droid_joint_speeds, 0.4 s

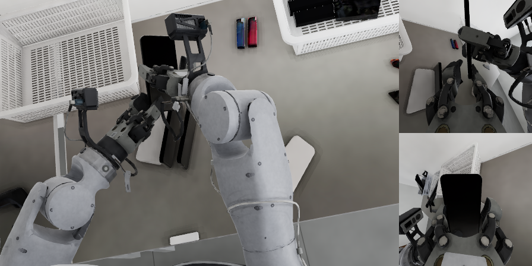R joints -71 -94 76 -100 -52 6 59, 498 29 216, 58 68 -45, 32 -70 -64, 83. L joints 96 -82 -68 -115 47 6 -21, 429 36 206, 82 -52 -24, -26 -72 65, 17. Camera 153 -196 890, 29 19 -94, 6 -98 -19

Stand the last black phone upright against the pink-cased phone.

[0.00, 0.00, 0.00, 0.00, 0.00, 0.00, 0.00, 0.18, 0.00, 0.00, 0.00, 0.00, 0.00, 0.00, 0.00, 1.00]
